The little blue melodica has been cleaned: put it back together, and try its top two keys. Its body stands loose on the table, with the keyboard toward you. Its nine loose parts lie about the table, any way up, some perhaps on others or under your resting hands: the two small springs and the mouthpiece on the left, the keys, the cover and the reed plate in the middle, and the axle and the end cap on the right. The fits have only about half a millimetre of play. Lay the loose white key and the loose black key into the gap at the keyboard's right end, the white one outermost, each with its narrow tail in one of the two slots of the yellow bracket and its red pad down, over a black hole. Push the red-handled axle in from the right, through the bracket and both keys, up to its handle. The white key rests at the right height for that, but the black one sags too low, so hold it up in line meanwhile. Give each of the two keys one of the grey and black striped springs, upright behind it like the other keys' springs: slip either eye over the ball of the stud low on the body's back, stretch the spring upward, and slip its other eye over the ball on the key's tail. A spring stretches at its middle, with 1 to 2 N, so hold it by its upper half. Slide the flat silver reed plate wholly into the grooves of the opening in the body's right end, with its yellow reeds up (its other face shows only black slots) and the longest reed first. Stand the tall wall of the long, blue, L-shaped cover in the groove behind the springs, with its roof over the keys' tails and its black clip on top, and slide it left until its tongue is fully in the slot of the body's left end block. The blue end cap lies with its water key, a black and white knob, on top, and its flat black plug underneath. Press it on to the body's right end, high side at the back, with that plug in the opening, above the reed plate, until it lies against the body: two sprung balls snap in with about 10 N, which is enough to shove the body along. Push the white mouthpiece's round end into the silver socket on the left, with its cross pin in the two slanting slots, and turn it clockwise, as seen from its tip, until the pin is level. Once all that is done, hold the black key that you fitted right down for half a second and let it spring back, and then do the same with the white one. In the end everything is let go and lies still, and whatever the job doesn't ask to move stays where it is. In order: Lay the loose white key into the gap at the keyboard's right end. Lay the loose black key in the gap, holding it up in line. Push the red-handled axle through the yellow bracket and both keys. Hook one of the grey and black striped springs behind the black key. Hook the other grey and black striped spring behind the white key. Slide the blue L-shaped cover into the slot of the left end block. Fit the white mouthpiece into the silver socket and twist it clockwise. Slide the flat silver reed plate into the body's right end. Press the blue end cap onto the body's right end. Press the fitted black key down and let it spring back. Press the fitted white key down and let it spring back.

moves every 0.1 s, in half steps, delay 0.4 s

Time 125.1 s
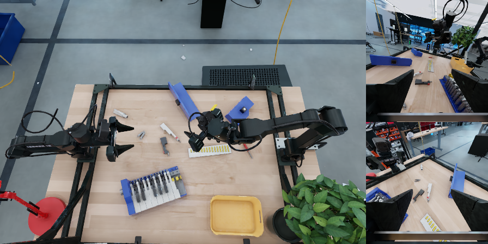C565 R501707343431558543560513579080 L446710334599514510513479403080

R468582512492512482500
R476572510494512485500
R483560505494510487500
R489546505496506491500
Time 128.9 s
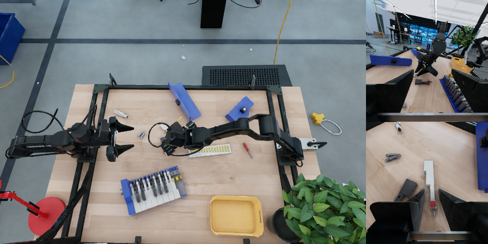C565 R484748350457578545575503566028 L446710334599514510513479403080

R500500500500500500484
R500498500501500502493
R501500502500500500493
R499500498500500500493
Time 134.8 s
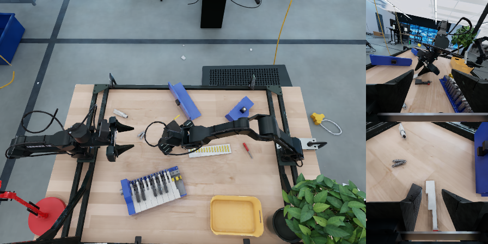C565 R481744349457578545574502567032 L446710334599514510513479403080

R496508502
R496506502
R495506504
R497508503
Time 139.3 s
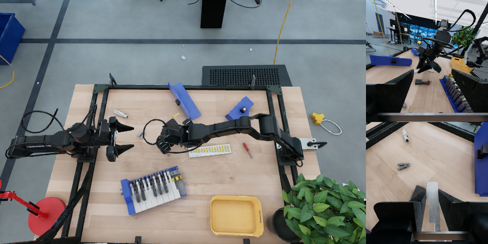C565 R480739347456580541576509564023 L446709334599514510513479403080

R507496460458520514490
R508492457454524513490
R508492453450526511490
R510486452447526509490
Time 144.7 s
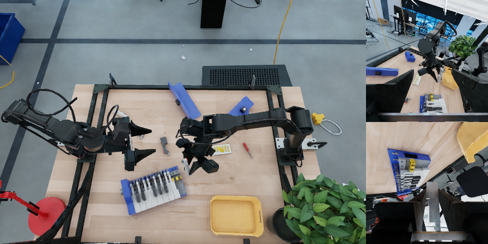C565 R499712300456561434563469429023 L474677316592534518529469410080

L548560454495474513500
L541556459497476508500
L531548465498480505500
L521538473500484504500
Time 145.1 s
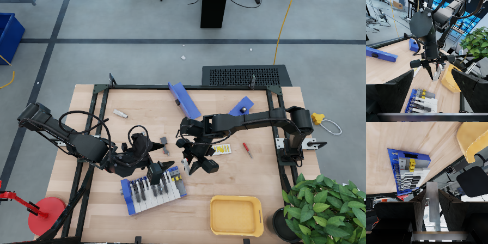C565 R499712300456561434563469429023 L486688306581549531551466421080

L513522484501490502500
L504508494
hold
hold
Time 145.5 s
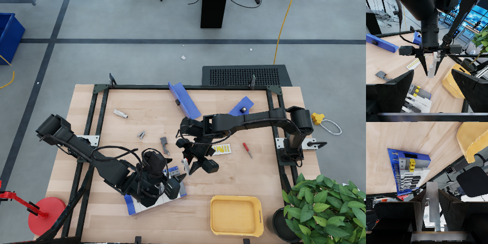C565 R499712300456561434563469429023 L492698299574553541563468429080

hold
hold
L503504503500500500471
L507506506500500500471
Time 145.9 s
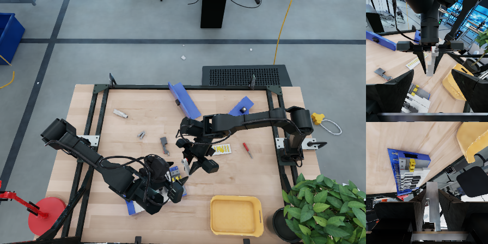C565 R499712300456561434563469429023 L493699298573553543564468430080

L509508507500500500464
L508510503500502500480
L508510503500502500489
L509510505
L509510507
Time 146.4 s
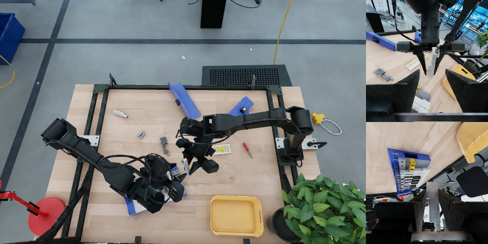C565 R499712300456561434563469429023 L494700299573553543564468430045

L509510505
L509508505
L509508507
L509508505
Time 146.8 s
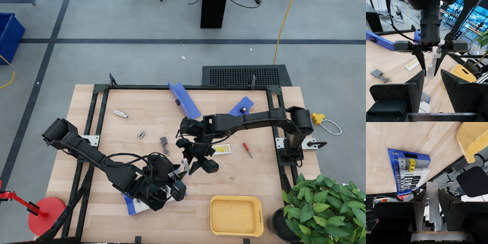C565 R499712300456561434563469429023 L496702300574553542564468430034

L509508505
L508510503
L506508504
L506506504
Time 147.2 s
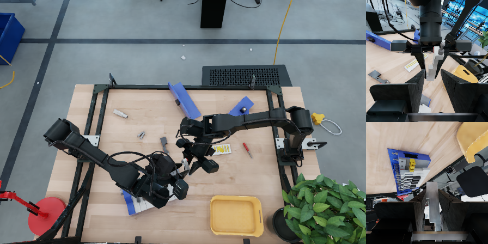C565 R499712300456561434563469429023 L498703301573553542564468430034

L506504504
L503502503
hold
L499502498498500501475
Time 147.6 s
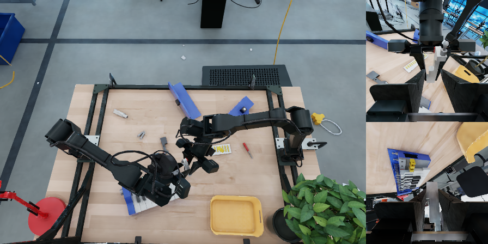C565 R499712300456561434563469429023 L499705302574553542564468430034

L499500498498500501475
L500500500500500500485
L500500500500500500492
L500502500501500502492
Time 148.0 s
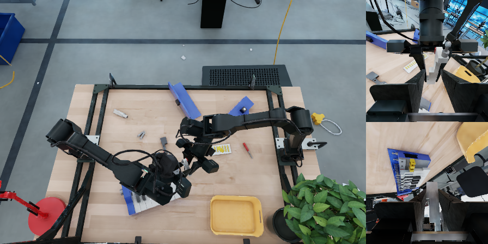C565 R499712300456561434563469429023 L499705302573553542564468430024

L500500500500500500492
hold
hold
hold
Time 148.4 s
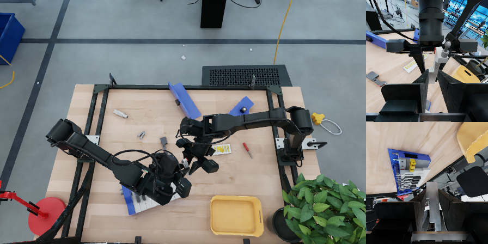C565 R499712300456561434563469429023 L499705302573553542564468430017

hold
R500500500500500500514
R500498500500500500514
R500498500500500500511
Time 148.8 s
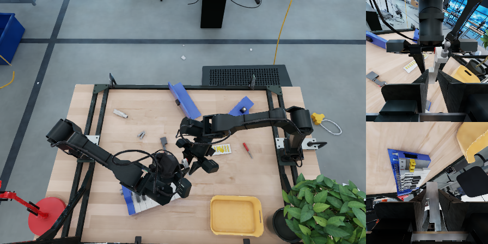C565 R499712300456561434563469429023 L499705302573553542564468430017

hold
hold
hold
hold
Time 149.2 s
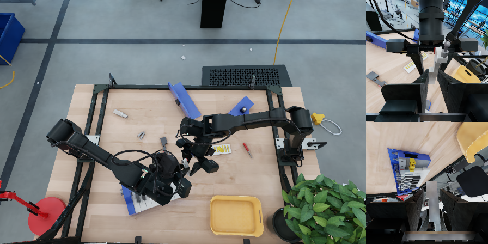C565 R499712300456561434563469429035 L499705302573553542564468430017

R508486514
R520474531
R523464538500500500519
R524466535500500500519
R514480522500500500512
R504494509
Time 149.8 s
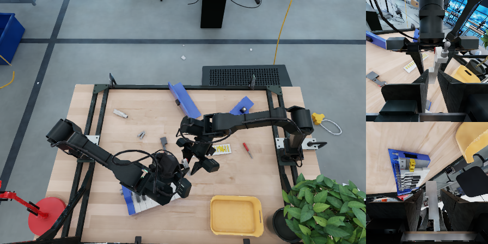C565 R501709303456561434563469429036 L499705302573553542564468430017

hold
hold
hold
hold
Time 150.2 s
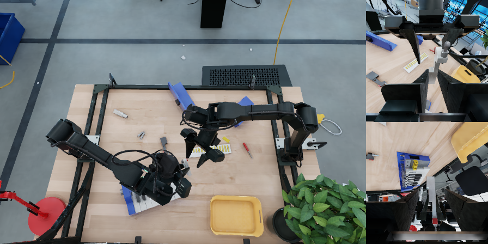C565 R504704307456561434564470429055 L499705302573553542564468430017

R514502496505498502500
R546502491524492505500
R583504491541484511500
R606508494553478512500
R601512502550478509500
R571510504535482505500
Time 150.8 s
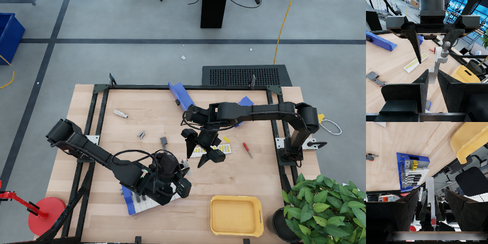C565 R507704306456564436565474429055 L499705302573553542564468430017

R532504504514492503500
R505500502
hold
hold
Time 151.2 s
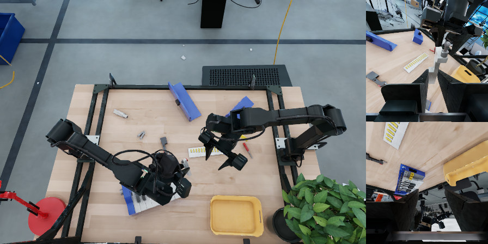C565 R526705305460579454577501436055 L499705302573553542564468430017

hold
hold
L502504499496500502490
L504514498491498504490
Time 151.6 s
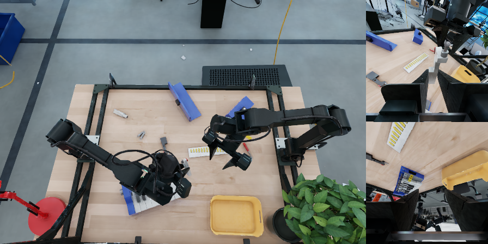C565 R527705306460580454577502436055 L499705302573553542564468430017

L507530495480498509490
L507544495469496513490
L506552493459494515490
L503560492451490519490
L500564489447484523490
L494564487442480527490
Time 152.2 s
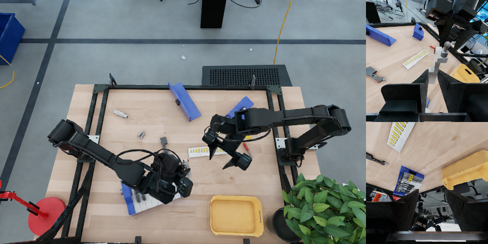C565 R527705306460579454577502436055 L500710301570562536567463436017

L487564486440474532490
L483556486439470535490
L480546485439466535490
L478538483441466536490
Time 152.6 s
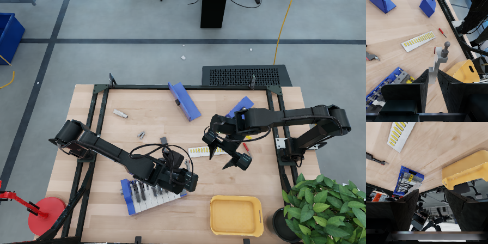C565 R527705306460579454577502436055 L500722299555582517579454459017

L478530483445466539490
L478520483450466537490
L483510486457470532490
L485506491466474528490
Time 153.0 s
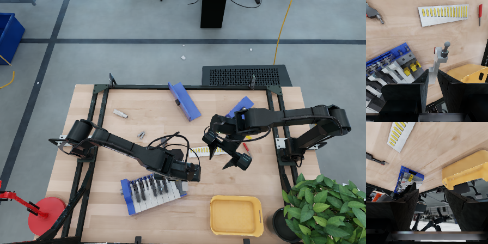C565 R527705306460579454577502436055 L496732295533594490594466498017

L490500491475480522490
L493502494486488513490
L499500498493496505490
hold
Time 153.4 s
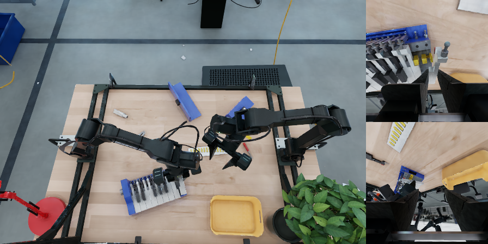C565 R527705306460579454577502436055 L492734292517593467596491526017

hold
hold
hold
hold
